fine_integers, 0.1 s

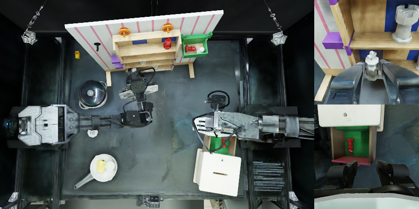R -17 -228 138, -17 -23 -96, 13 96 -25, 36. L 232 82 118, 94 22 -26, 23 -97 -3, 17. Camera 15 -2 855, 11 -1 -99, 0 -100 1
-1657,-22827,13805,-2310,-29573,3665,3590,23189,8201,11848,-23624,-2443,-18023,1688

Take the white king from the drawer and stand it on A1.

-1644,-22814,13807,-2308,-29572,3661,3626,24152,8322,11884,-23567,-2405,-18081,0
